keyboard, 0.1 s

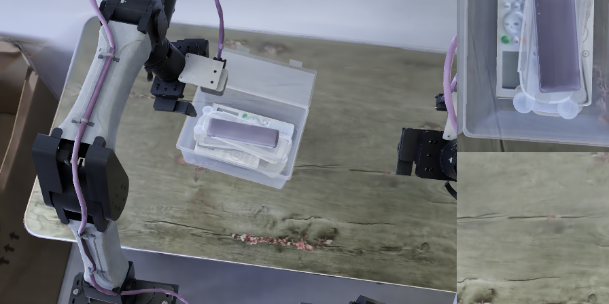R 320 637 246, 6 89 46, 99 -1 -11, 90. L -59 734 409, 43 90 0, -26 12 -96, 90. Camera 949, 0 93 36, 100 0 0

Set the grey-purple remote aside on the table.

-
